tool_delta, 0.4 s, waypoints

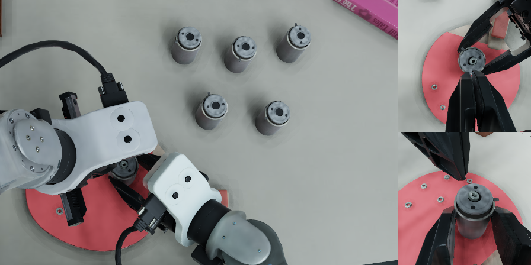R 32 688 132, -73 40 55, 61 1 79, 32. L 13 646 131, 47 87 14, 30 -1 -95, 0. Camera 733, 16 96 25, 99 -16 0

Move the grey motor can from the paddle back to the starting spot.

R500500500500500501497 L502501499500501500499
